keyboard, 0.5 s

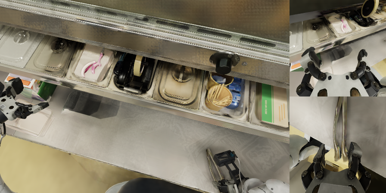R 306 811 9, -17 96 21, 95 10 28, 73. L -365 563 278, 58 29 76, 80 -1 -60, 120. Camera 864, 0 91 42, 100 0 0

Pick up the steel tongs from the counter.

R> d2 s2 q1 l1
